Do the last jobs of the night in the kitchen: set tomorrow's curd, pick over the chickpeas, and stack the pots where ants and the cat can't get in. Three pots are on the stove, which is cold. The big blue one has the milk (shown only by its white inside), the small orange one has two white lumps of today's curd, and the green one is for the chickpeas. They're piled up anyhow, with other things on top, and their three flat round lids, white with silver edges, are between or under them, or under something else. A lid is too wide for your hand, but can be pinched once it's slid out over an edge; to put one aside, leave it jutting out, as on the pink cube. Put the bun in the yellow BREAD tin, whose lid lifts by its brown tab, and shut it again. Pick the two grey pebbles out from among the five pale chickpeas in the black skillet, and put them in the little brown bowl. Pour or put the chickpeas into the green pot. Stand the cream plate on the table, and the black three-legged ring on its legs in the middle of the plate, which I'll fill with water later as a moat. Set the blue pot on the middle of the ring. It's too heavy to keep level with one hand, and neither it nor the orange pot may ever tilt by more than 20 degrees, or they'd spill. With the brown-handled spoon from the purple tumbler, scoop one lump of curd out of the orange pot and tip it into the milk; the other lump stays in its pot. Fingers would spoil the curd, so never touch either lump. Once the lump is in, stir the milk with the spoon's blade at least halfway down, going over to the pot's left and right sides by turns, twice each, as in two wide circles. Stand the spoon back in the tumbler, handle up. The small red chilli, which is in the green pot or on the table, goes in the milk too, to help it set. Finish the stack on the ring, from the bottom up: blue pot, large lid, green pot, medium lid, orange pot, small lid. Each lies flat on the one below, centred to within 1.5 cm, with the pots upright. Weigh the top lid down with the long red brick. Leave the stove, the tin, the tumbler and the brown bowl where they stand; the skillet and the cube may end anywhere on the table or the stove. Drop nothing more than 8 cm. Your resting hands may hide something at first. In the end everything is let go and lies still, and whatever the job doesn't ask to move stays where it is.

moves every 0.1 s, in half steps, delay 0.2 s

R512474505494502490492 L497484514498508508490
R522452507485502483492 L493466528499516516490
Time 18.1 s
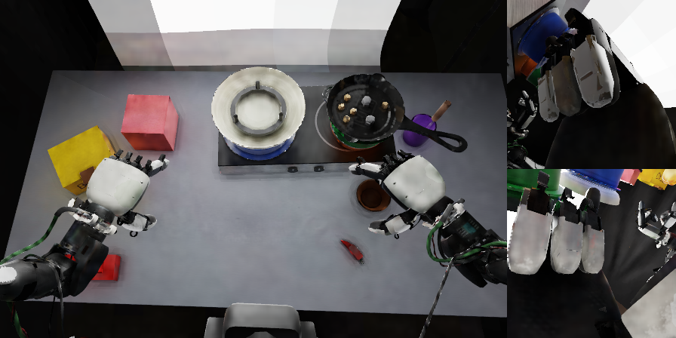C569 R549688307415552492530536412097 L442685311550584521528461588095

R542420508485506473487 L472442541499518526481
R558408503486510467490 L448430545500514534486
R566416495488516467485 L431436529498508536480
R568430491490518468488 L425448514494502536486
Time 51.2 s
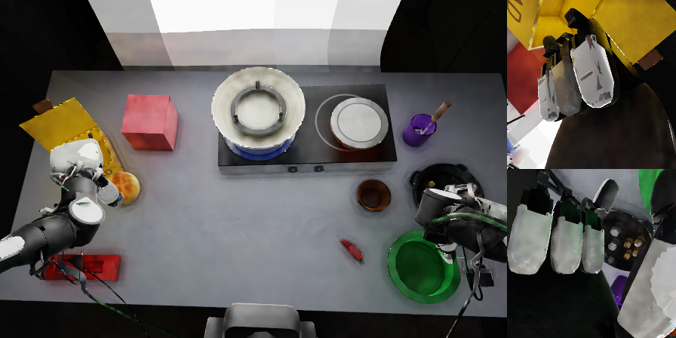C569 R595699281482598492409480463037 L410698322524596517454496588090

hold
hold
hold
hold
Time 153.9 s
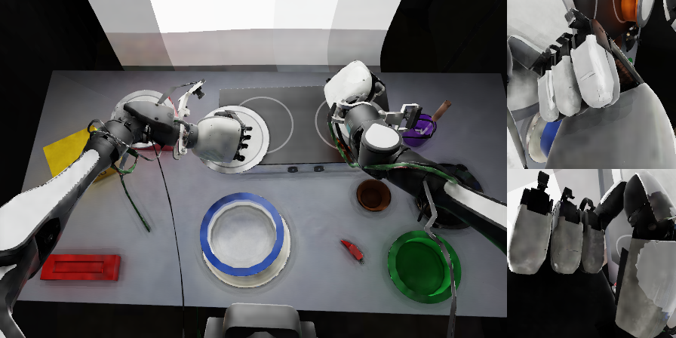C569 R548680351498600506526507404000 L475697347502594534596507474000

L510468508504500494500
L510472506502500494500
L510478506
L510482506
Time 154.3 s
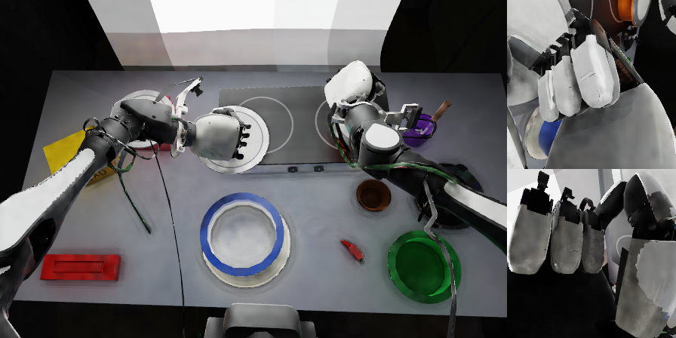C569 R549679351498600506526507404000 L475694347503594534597507475000

L510484504
L510484504
L510486506
L510486506
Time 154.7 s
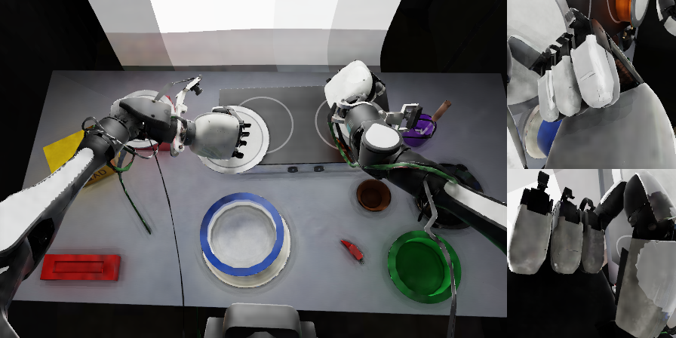C569 R549679351498600507526507404000 L475694347503594534597506475000

L508490504
L504494502
L502496502
hold
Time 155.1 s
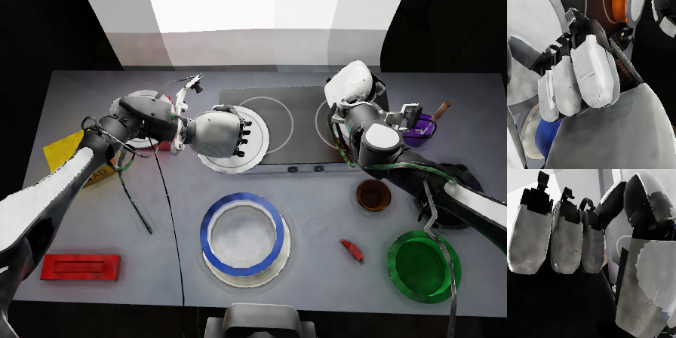C569 R549679351498600507526507404000 L476692348504594534597505475000

hold
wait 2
R500514500
R500526500
R502536498
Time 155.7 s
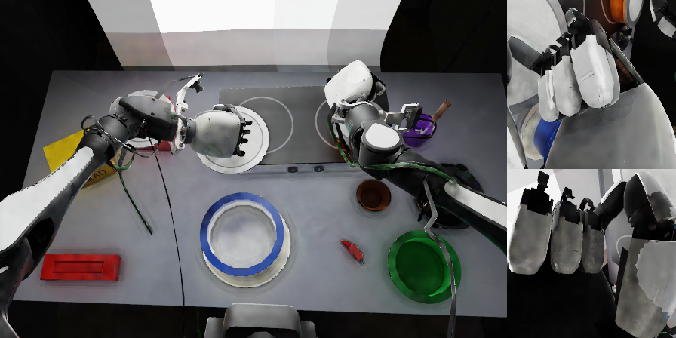C569 R549680351497600507526507404000 L476692348504594535597505475000

R498536498
R496536500
R496536500
R496522500
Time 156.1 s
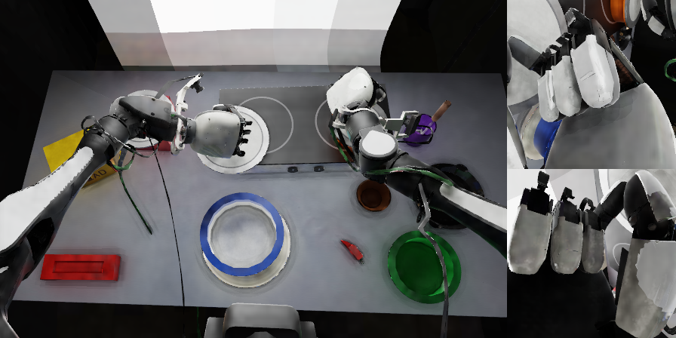C569 R550686351498600507525507403000 L476692348504594535597505475000

R496514496
R495514474
R494514456
R492514460494498500500
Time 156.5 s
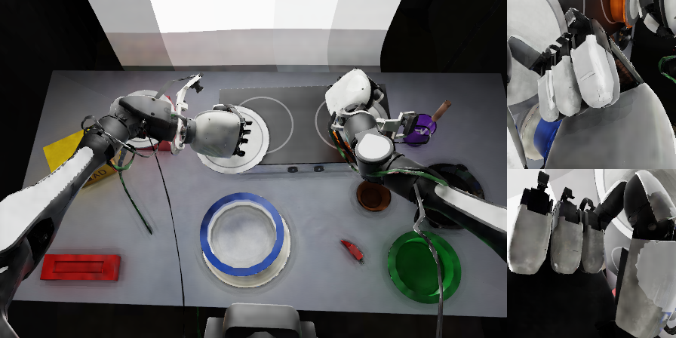C569 R550687352500600509526509404000 L476692348504594535597505475000

R492514462494500500500
R490514460
R490514458494498502500
R491514470494498502500
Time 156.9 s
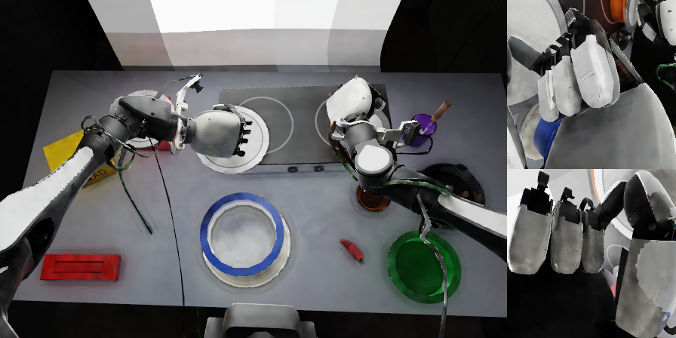C569 R551687346501600510525509404000 L476692348504594535597505475000

R493514474494498502500
R493514472
R491514470494500504500
R491514472
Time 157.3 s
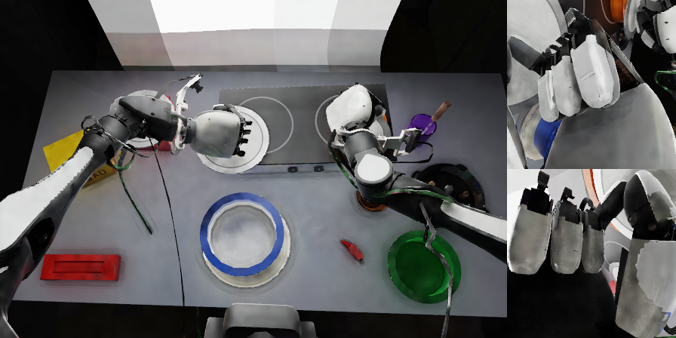C569 R550687343501600509525509404000 L476692348504594535597505475000

R491514472
R491514472
R489514479
R489514483
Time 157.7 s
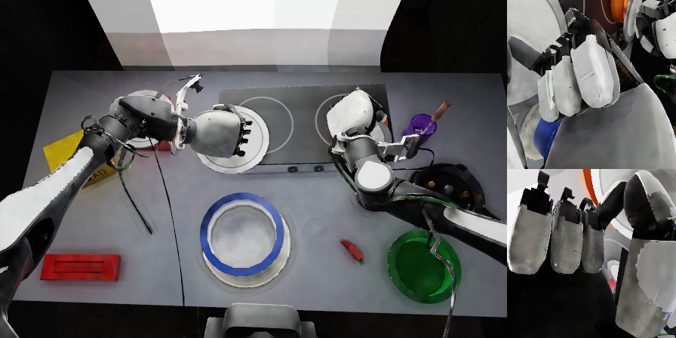C569 R550687339501600509525509404000 L476692348504594535597505475000

R489514487
R489514487
R489514488
R491514488
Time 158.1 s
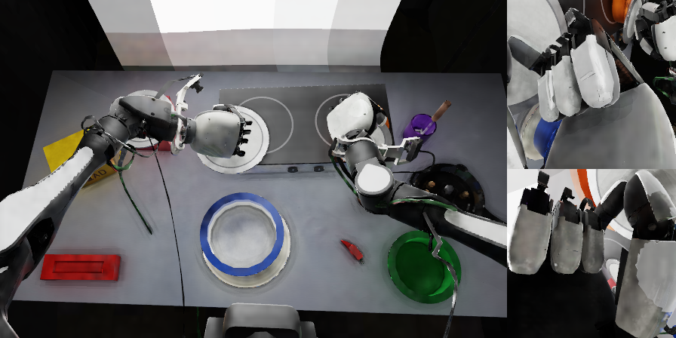C569 R550687339501600509525509404000 L476692348504594535597505475000

R491512488
R491512488
R492512490
R492510490
R492510490
R492496492 L494496494506508504514
R492480492 L490492490514514509507
R494468496 L481488485521522513507
R500454504 L477484483523524515506
R504458502504508504514 L473484481523524517509
R512466497502518510506 L473482481525526517509
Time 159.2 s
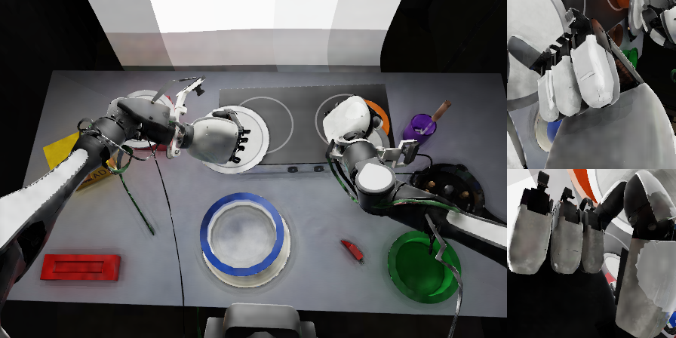C569 R547686335498600503526504404000 L474690346503590544593514465002

R511470487499526516505 L475482481525528515513
R511468481495530522505 L475482481525526515511
R509464480495530524506 L473484481525524517513
R513466479495532524506 L473484479525526517510
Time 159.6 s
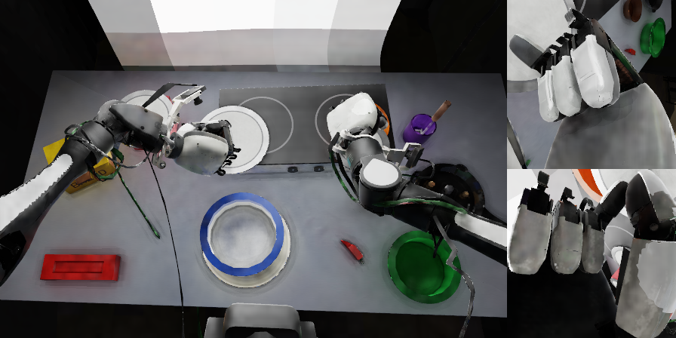C569 R547681331485599500512502401002 L470687342504580560581533451010

R513468479495532524508 L473484481525526517508
R513468479495530524507 L473486481525526517506
R515468479495530524509 L473488481525526515505
R515468479493530526508 L473490479525526515500
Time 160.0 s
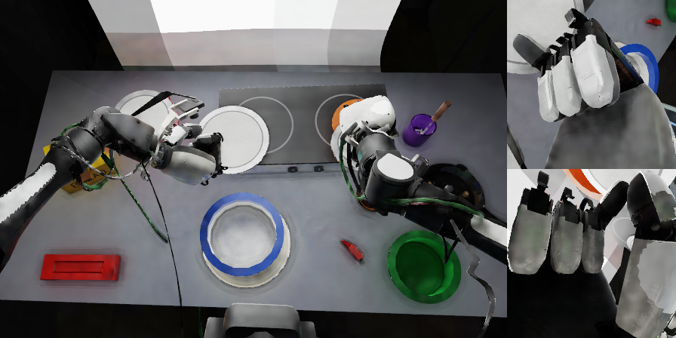C569 R546677325466594499492496400004 L465684339508568573566551445016

R515468479493530526510 L471492481525524517506
R515470479493530526509 L471494481525524517505
R517472477493528526510 L473494481525524517506
R517472475491528526509 L473496481525524517505
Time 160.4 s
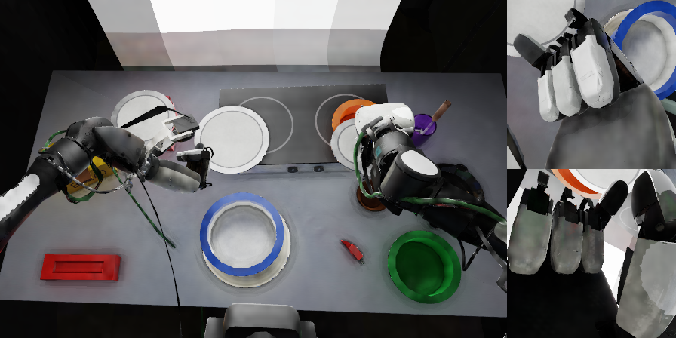C569 R546673320447585500475485404011 L461682335517555582549567444018

R517474477491528526509 L473498479525526517506
R517476479491528528507 L471500479525524517505
R517478481491526528506 L471500481525524517506
R517480481491526528505 L471502481525524517505
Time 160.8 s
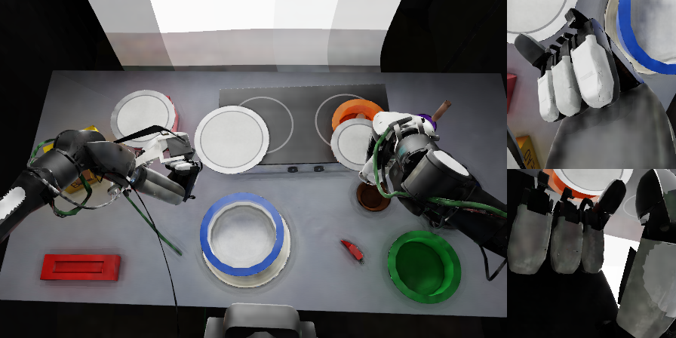C569 R545669314430572504464470412016 L457680332528542586531581451020

R517484483491528528505 L471504481525524517506
R517488485491528526505 L471504481525524517506
R517490487491528526500 L471502481525524517505
R517492487491526526500 L471502481525524517500
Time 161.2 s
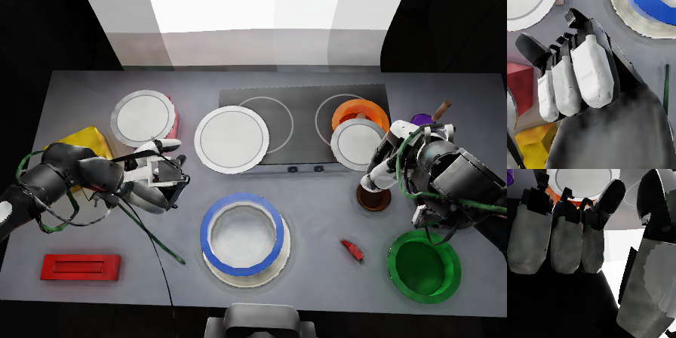C569 R545667309418555513457454422017 L453681329540530587513592462022

R517496489491526526505 L471504481525524517500
R518500491491528526505 L471504481527524517500
R518504495491528526505 L473502485523520515500
R518508495493528524505 L477502487517516511500
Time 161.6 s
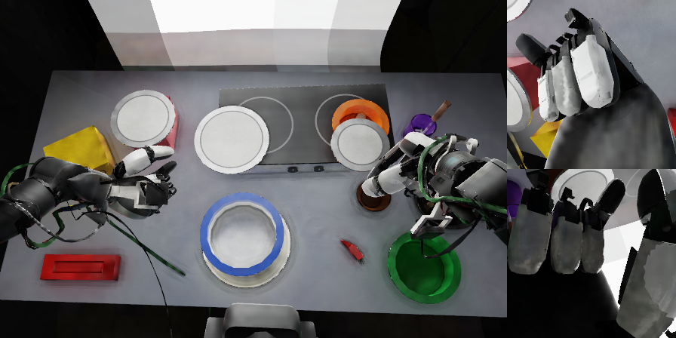C569 R545666306411538525456439434017 L449681325553519582497598479022

R518510499493530524506 L488502493510508506500
R518512499491528522505 L492502498
R516514501491528522505
R516516503493530522505
